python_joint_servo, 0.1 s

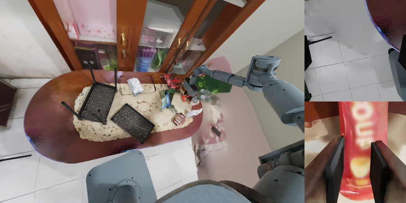R joints 18 44 -23 -46 89 64 97, 585 -740 32, -20 -28 -94, -98 3 20, 21. L joints -61 14 23 -117 -92 74 -22, 592 526 336, 16 -11 -98, -31 -95 5, 87. Base. Head -27 68. Camera 339 -22 785, 30 -40 -86, -34 -89 29
right.servo_j([0.320, 0.765, -0.404, -0.797, 1.553, 1.121, 1.689])
right.gripper.move(0.021)
left.servo_j([-1.071, 0.238, 0.408, -2.037, -1.609, 1.300, -0.379])
left.gripper.move(0.087)
base.move(0.000, 0.000, 0.000)
head.move(-0.478, 1.186)

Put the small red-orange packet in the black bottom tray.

right.servo_j([0.321, 0.763, -0.405, -0.799, 1.553, 1.123, 1.687])
right.gripper.move(0.000)
base.move(0.000, 0.000, -0.001)
